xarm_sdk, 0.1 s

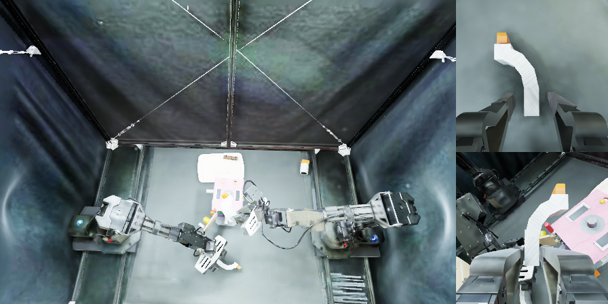R 12 -25 279, 17 76 -62, 75 -51 -42, 16. L -129 23 34, -19 -27 -94, -81 58 0, 38. Camera -212 12 1254, 44 -1 -90, 2 -100 2
right.set_servo_cartesian([12.4, -24.8, 278.7, -145.9, -41.1, 31.9])
right.set_gripper_position(206)
left.set_servo_cartesian([-129.3, 23.4, 34.1, -179.9, -19.6, -125.7])
left.set_gripper_position(493)

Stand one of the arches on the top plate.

right.set_servo_cartesian([13.4, -23.0, 281.6, -145.6, -41.6, 31.8])
right.set_gripper_position(1)
left.set_servo_cartesian([-127.5, 22.6, 35.2, -179.9, -19.7, -125.5])
left.set_gripper_position(514)
